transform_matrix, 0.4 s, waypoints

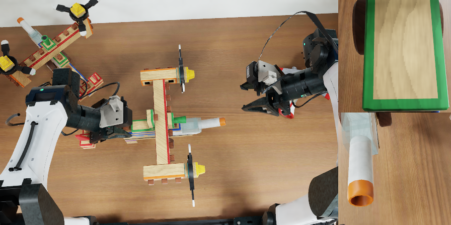R 302 -171 268, 5 74 -67, 99 -14 -7, 52. L 266 137 182, 0 -71 -70, -100 -2 1, 32. Camera 30 27 893, 36 -1 -93, -5 -100 -1
right matrix: 0.146 0.988 0.054 0.302 0.662 -0.139 0.737 -0.171 0.735 -0.072 -0.674 0.268; gripper: 0.052
left matrix: 0.020 -1.000 0.004 0.266 -0.699 -0.017 -0.715 0.137 0.715 0.012 -0.700 0.182; gripper: 0.032

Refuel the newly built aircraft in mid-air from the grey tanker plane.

right matrix: 0.669 0.720 0.184 0.359 0.575 -0.659 0.485 -0.248 0.471 -0.218 -0.855 0.230
left matrix: 0.022 -1.000 0.003 0.266 -0.699 -0.017 -0.715 0.137 0.715 0.014 -0.699 0.182; gripper: 0.000
